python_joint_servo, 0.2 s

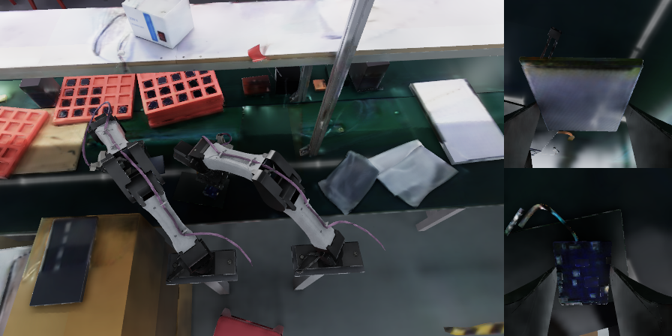R joints 56 133 112 -65 19 82, 277 166 37, 31 -13 -94, -44 -90 -2, 52. L joints 35 127 105 -70 0 -67, 354 412 57, -1 -1 -100, 98 21 -1, 82. Camera -173 44 943, 49 -2 -87, -6 -100 -1
right.servo_j([0.981, 2.316, 1.951, -1.134, 0.333, 1.429])
right.gripper.move(0.052)
left.servo_j([0.608, 2.209, 1.838, -1.218, -0.003, -1.178])
left.gripper.move(0.082)

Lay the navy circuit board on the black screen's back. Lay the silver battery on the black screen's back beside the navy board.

right.servo_j([0.980, 2.359, 1.944, -1.134, 0.356, 1.457])
right.gripper.move(0.042)
left.servo_j([0.602, 2.205, 1.832, -1.216, -0.003, -1.136])
left.gripper.move(0.071)
